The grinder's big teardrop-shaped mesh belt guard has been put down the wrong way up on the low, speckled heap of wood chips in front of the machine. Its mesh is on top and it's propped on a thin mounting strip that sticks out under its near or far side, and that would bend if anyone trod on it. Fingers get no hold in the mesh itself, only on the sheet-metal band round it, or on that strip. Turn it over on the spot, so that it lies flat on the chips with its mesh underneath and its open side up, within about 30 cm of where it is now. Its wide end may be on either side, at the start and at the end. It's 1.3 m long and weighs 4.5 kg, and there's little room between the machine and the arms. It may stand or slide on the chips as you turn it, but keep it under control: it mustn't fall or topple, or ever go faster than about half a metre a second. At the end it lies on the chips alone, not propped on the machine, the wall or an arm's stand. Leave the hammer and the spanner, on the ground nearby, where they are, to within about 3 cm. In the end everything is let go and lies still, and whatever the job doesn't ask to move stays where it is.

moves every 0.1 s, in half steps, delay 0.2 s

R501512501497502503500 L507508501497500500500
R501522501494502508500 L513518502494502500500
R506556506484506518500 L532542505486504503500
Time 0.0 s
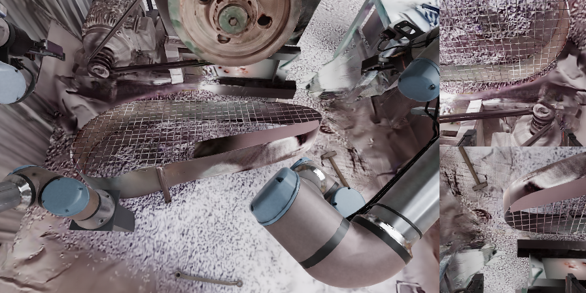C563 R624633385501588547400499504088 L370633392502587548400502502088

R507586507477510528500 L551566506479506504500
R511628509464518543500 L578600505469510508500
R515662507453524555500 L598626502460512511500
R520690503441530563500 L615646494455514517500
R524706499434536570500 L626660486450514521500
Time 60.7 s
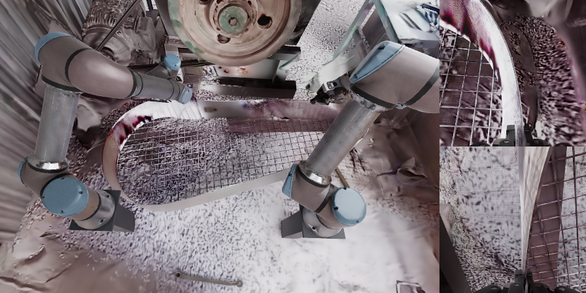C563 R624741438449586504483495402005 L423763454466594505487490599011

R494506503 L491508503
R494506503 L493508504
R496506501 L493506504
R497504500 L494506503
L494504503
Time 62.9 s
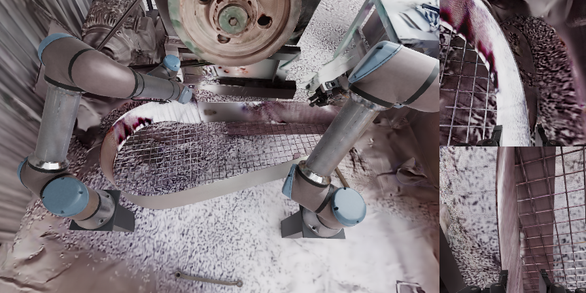C563 R622743438449586502483493402037 L421765455465594504487491599037

hold
hold
hold
hold
hold
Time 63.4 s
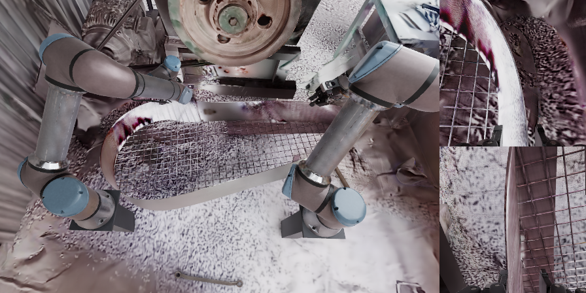C563 R622742438449586502483493402037 L421766455465593504487491599037

R504494499500500500511 L501492499500500500512
R510486499500500500511 L501484496500500500512
R520468497500500500511 L500462492500500500512
R531448497500500500511 L500442489501500499512
R543430489 L499422473
R550420482 L498412460
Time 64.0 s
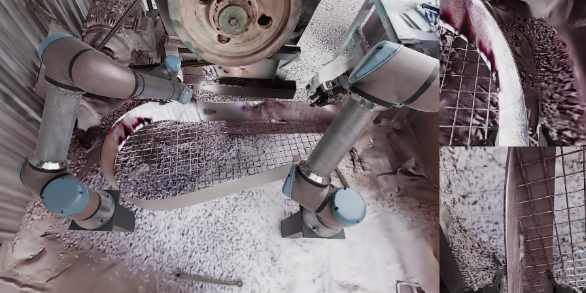C563 R623741438449586502483492402048 L421764454464593504487491599047

R551420469 L495412441
R550424459 L492416424
R543436458 L494434422
R536448459 L494448425
R524464468 L496466445
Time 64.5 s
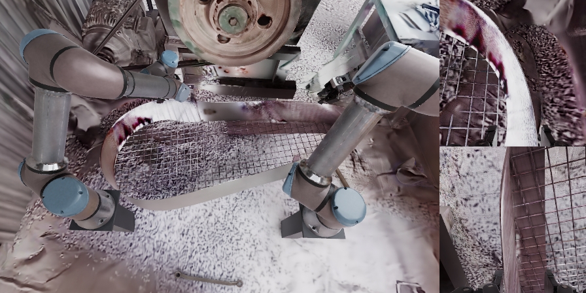C563 R629731435449586502483492402048 L421753448465593504487491599049

R516476479 L498480463
R510486487 L499488479
R506492492 L499494490
R504494496 L501496496
R503496497
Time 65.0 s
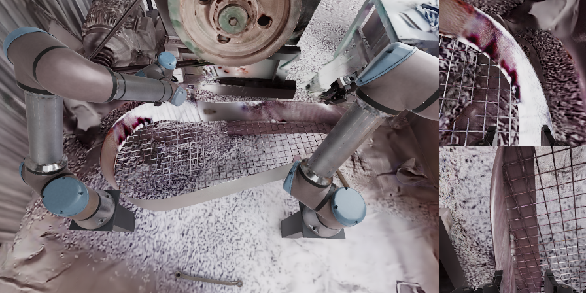C563 R633726431449586502483492402048 L420748440465593504487491599049

R501496499
hold
hold
hold
hold
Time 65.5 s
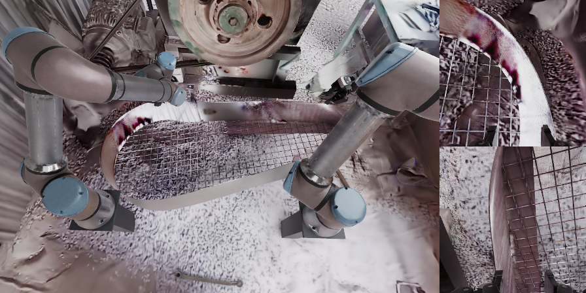C563 R633725430449586502483493402048 L420747439465594504487491599049

hold
hold
hold
hold
hold
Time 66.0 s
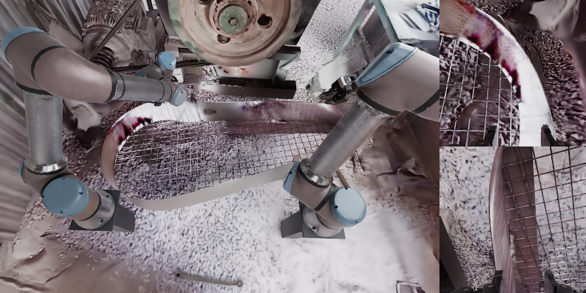C563 R633725430449586502483493402048 L420747439465594504487491599049

hold
hold
hold
hold
hold
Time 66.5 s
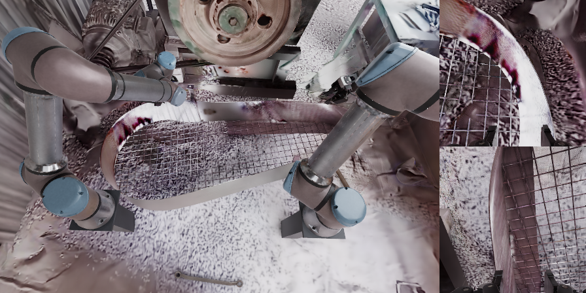C563 R633725430449586502483493402048 L420747440465594504487491599049

done
